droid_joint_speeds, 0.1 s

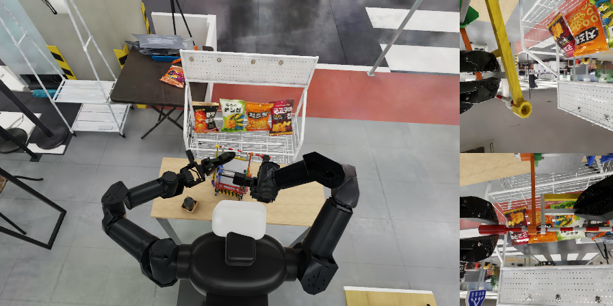R joints -143 -19 137 -134 -123 42 -73, 487 -141 363, 90 -14 -41, 40 -9 91, 18. L joints 112 124 88 -105 159 6 -21, 526 9 323, 53 -85 0, 0 0 100, 10. Camera -125 42 1408, 52 -1 -85, 2 -100 3

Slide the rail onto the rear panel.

[0.02, 0.08, -0.04, 0.07, -0.05, -0.01, 0.00, 1.00, 0.00, 0.00, 0.00, 0.00, 0.00, 0.00, 0.00, 1.00]
